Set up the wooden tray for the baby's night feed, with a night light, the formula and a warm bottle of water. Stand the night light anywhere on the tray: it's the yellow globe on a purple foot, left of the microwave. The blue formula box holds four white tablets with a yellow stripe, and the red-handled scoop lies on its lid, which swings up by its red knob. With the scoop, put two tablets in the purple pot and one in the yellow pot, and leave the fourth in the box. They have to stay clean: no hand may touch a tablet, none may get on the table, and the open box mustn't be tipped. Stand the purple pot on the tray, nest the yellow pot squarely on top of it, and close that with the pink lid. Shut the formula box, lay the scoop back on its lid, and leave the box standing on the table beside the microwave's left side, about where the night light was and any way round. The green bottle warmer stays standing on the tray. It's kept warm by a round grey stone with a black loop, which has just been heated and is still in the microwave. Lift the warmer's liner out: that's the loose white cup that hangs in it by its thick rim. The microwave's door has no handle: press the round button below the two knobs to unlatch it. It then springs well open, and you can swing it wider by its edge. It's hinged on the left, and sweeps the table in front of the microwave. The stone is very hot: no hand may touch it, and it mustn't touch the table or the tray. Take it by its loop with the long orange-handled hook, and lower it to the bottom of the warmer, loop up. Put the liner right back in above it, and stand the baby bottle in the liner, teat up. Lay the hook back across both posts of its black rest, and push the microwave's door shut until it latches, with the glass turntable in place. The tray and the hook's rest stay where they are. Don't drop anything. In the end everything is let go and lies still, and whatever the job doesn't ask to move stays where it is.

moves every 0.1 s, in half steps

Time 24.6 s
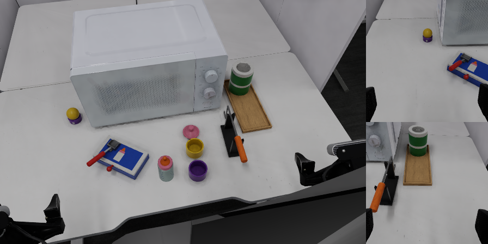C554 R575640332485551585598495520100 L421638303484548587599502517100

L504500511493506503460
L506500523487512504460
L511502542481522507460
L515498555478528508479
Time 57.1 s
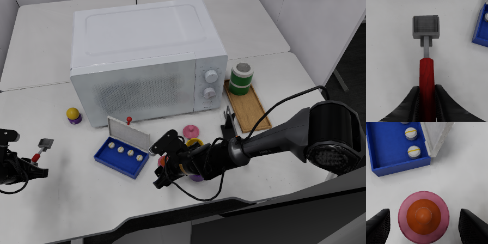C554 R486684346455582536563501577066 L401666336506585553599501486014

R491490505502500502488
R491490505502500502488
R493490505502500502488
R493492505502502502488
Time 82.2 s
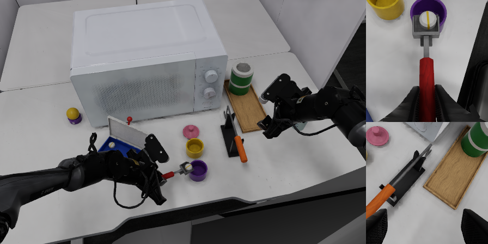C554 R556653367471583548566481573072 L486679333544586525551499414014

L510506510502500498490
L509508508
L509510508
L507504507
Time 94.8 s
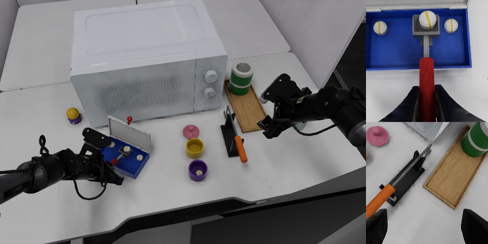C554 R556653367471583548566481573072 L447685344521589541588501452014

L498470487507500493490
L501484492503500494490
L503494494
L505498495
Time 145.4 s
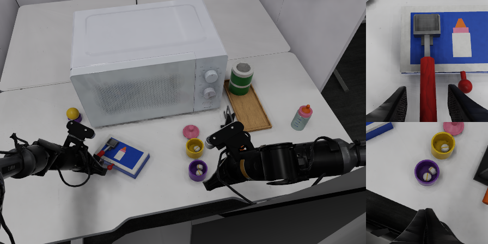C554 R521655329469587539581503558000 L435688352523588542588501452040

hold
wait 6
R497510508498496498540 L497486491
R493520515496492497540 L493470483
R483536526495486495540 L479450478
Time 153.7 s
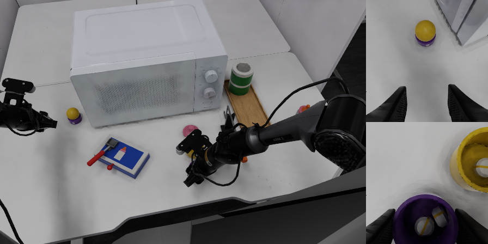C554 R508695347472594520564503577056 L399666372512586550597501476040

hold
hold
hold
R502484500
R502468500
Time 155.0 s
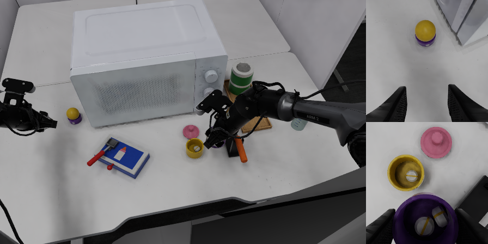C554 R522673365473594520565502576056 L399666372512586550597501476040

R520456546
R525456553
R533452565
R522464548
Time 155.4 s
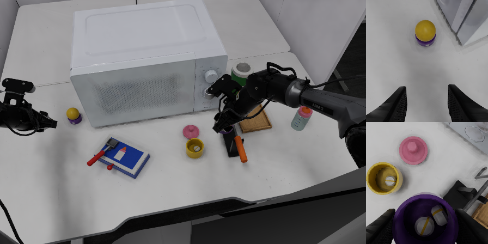C554 R528667374473594522565501576056 L399666372512586550597501476040

R522474548
R527480555
R535480567501496504500
R524480551503496505500
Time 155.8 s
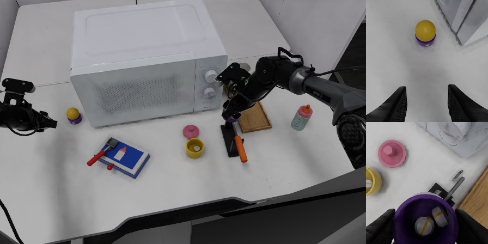C554 R534666383472594521565502576056 L399666372512586550597501476040

R524490551503496505500
R527498557
R533502569
R523498553
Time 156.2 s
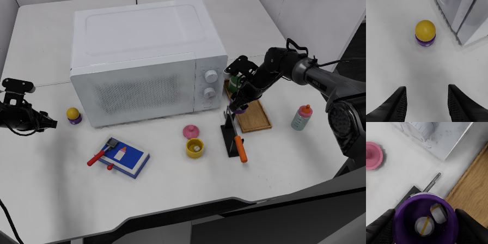C554 R541668392472594521564502576056 L399666372512586550597501476040

R522502550503496505500
R523510557503496505500
R529516566503496505500
R519508552503496505500
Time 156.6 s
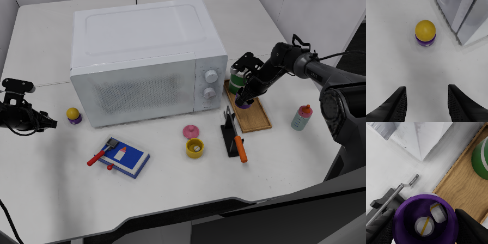C554 R546673401471593521564503577056 L399666372512586550597501476040

R521508552503496505500
R522512561503498505500
R529518568503498505500
R518508548
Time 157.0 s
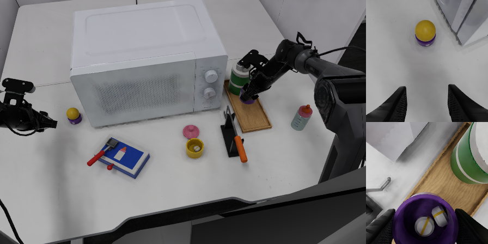C554 R552678410471593521564503577056 L399666372512586550597501476040

R512520537503496505500
R505530531503496505500
R503530531503496505500
R499528526506498503500
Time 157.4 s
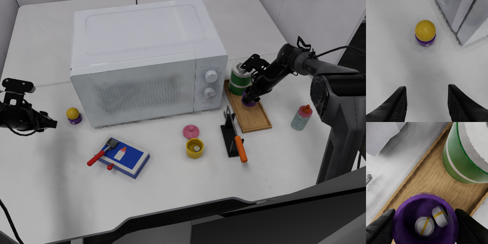C554 R555686413470593519563504578056 L399666372512586550597501476040

R494520521508500503500
R493516519508500503500
R492516511
R491510507
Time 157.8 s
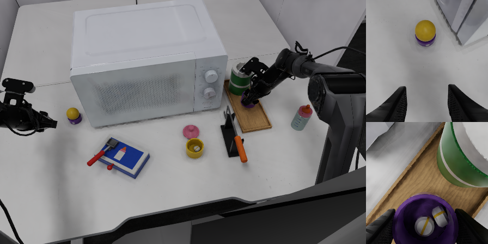C554 R555690415470593522563502578056 L399666372512586550597501476040

R491506505
R491504505
R491506505
R491508505
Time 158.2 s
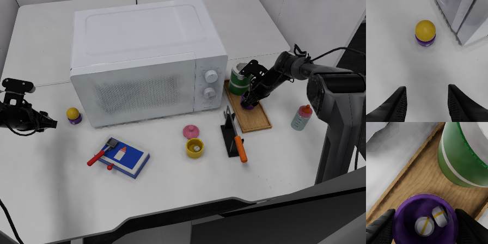C554 R555692415470593522563502578056 L399666372512586550597501476040

R491510505
R491504505
R491502505
R491502505
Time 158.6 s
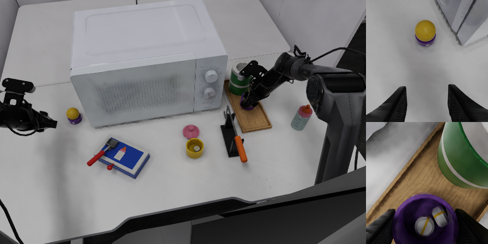C554 R555693415469593522563502578056 L399666372512586550597501476040

R491502503
R493502503
R493502503
R493502503
R491502503
R493502503
R493502503
R494502501
R494502501
R494502501
R494502501
R494502501
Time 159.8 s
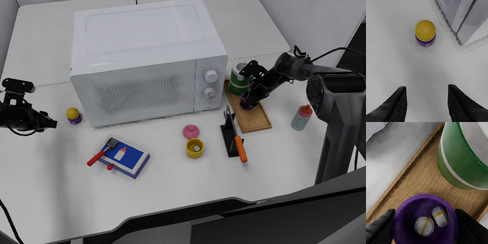C554 R555693416469592523563502578056 L399666372512586550597501476040

R494502501
R494502501
R496502499
hold
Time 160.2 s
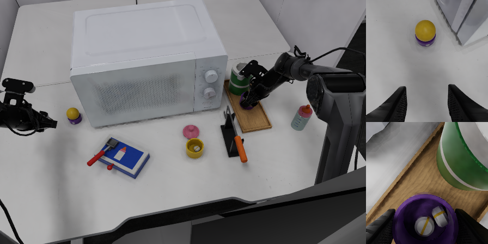C554 R555693416469592523563502578056 L399666372512586550597501476040

R498502500498500500519
R498502500498500500519
R498498500500500500510
R498490502
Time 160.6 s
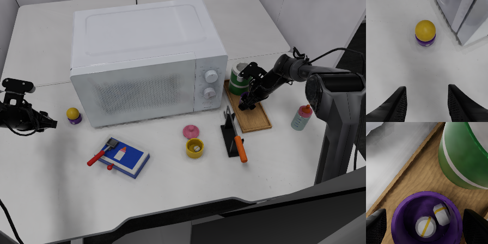C554 R555695415469592522563503578074 L399666372512586550597501476040

R498488502
R498488502
R498488500
R498490500
R498490500
R498488500
R498490500
R498490500
R498490500
R498490500
R498490500
R496490499
R498490500
R498490500
R498492500
R498492500
R498492500
R498492500
R498492500
R498492500
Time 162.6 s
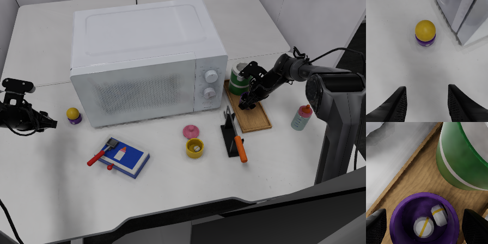C554 R555694416469592523563502577074 L399666372512586550597501476040

R498496500
hold
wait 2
R503484494
R508470491
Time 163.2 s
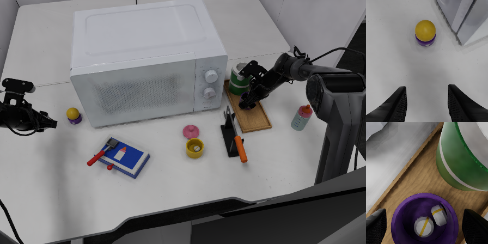C554 R554692416469592523563502578074 L399666372512586550597501476040

R514440478
R520418465
R498416443
R474426427494502499500
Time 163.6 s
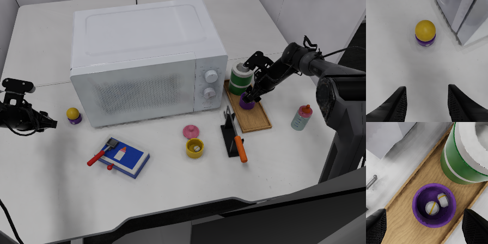C554 R554678410468592524562501578074 L399666372512586550597501476040

R457452421492504499500
R444472425494502497500
R447484432
R448492436496504497500
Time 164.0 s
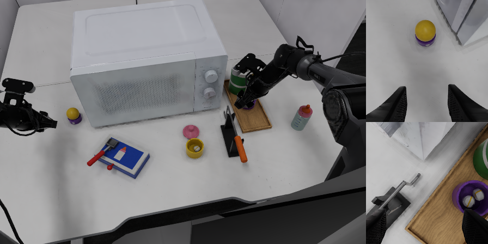C554 R545672397469593521562503578074 L399666372512586550597501476040

R449496440
R449500444
R449502444
R447504444
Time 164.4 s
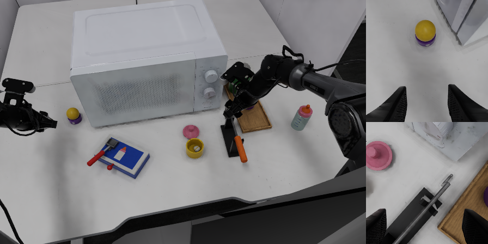C554 R535671387470593520563504577074 L399666372512586550597501476040

R449504444500504498500
R447506444
R447506444
R447508444500504498500
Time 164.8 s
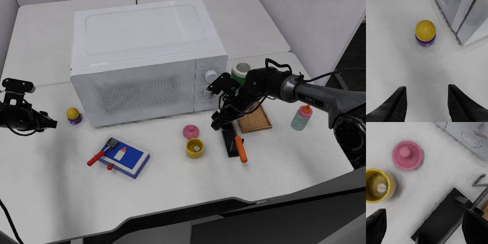C554 R526671376471594520564504577074 L399666372512586550597501476040

R446512446
R447516444
R450516449502504498500
R467512468
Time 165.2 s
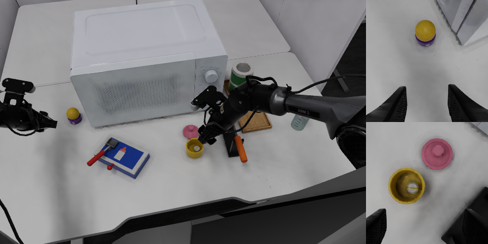C554 R517673366472594519565503576074 L399666372512586550597501476040

R472520483
R475528490
R475534492
R477536492
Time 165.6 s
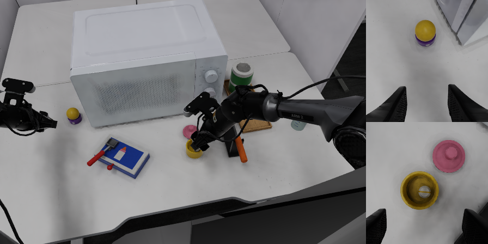C554 R513676364472594521566503575074 L399666372512586550597501476040

R483532493
R489524496
R494522501
R495524505
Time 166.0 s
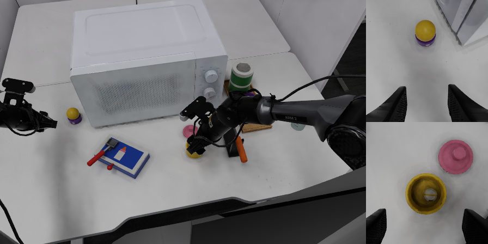C554 R511679363472594521566502575074 L399666372512586550597501476040

R495526505
R495526505
R497526506
R497520506
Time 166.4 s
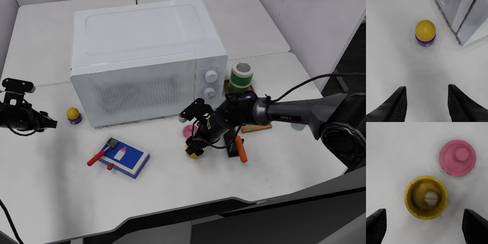C554 R510681364472594521566502575074 L399666372512586550597501476040

R499516504
R502512502
R502510502
R502510502
R502510502
R502510502
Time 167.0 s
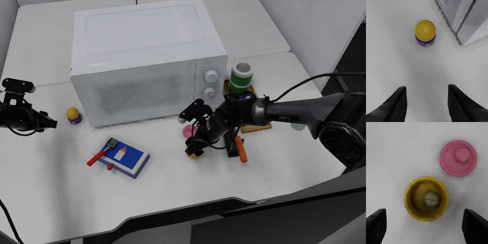C554 R510682364473594521566502575074 L399666372512586550597501476040

R502508502
R502506502
hold
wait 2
R497514504498502500500
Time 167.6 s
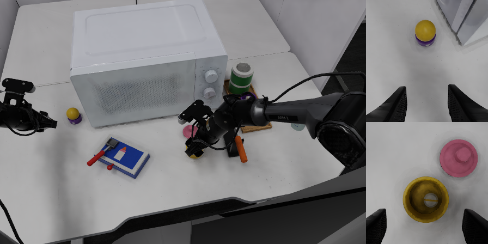C554 R510683364473594521565502576074 L399666372512586550597501476040

R495526507
R490534508
R490534510
R490530510
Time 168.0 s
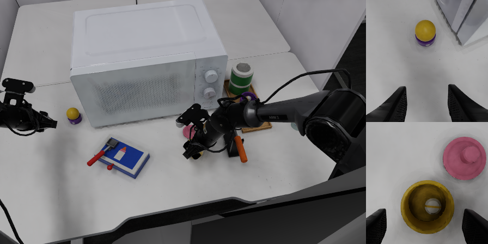C554 R508689365473594520566502575074 L399666372512586550597501476040

R492526511
R494520509
R496518510
R496514510
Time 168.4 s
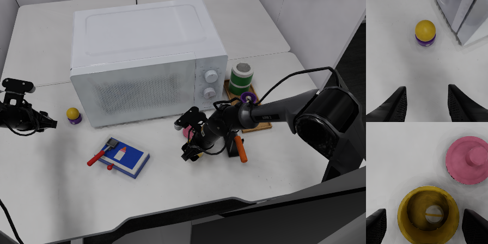C554 R507693365473594520565502576074 L399666372512586550597501476040

R496514510
R496514510
R497510508
R497504508
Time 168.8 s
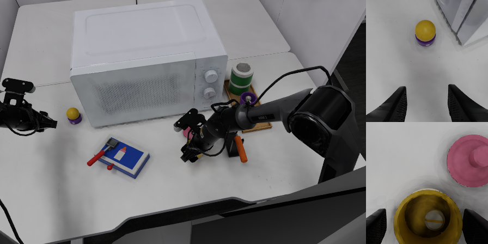C554 R507695366473594520565502576074 L399666372512586550597501476040

R499498506
R499498506500502500495
R499498506500502500495
R499496506500502502492
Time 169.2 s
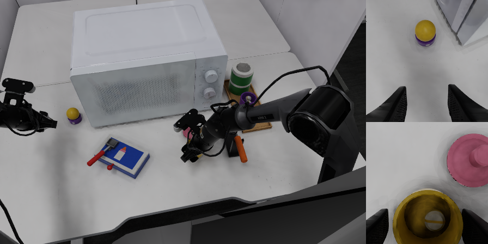C554 R507696366474594520566502575070 L399666372512586550597501476040

R499496506500500502492
R499496506500500500492
R497496506502500500492
R497494504502502502492
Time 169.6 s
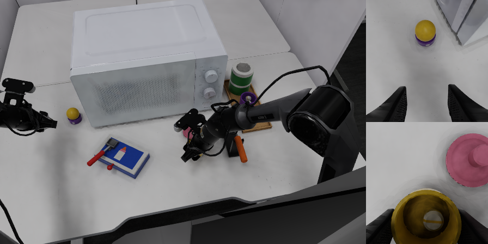C554 R507696366474594520566502575057 L399666372512586550597501476040

R497494504500502502492
R497496506500502502492
R497496504500500502495
R497494504500500502495
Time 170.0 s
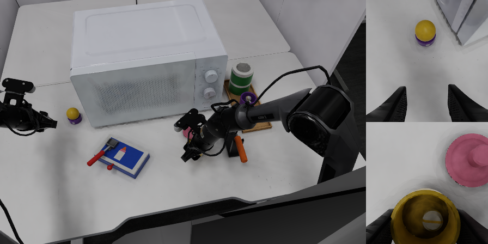C554 R507696366474594520566502575056 L399666372512586550597501476040

R497494504502502502506
R497496504
R495496503
R497496504
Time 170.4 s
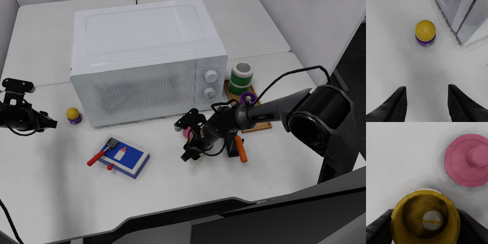C554 R507696366473594520566503575056 L399666372512586550597501476040

R497496504
R497496504
R497496504
R497496504
R497496504
R497496504
R497496504
R498496502
R498496502
R498496502
R500496502
R500496502
R500496502
R498496502
R498496502
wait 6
R500482502
R500464502
R511430504
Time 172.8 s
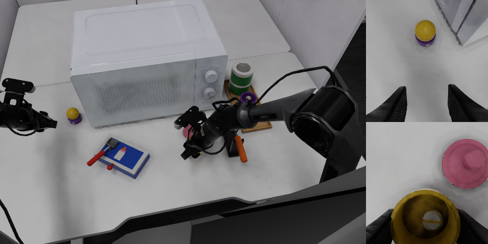C554 R507692367473594521566502575056 L399666372512586550597501476040

R525404508
R557404520498502498500
R586416533
R592438534497504495500
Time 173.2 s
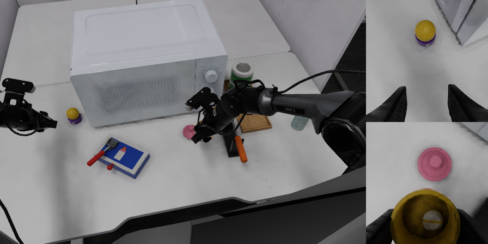C554 R516677372473594522568502574056 L399666372512586550597501476040

R582452532
R572458531
R545472520
R544478526498500500500
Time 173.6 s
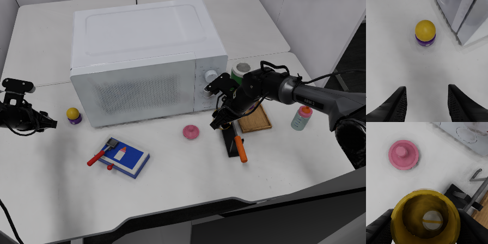C554 R527671377475594522569501573056 L399666372512586550597501476040

R548480537
R559476549498502500500
R541484533
R538494539
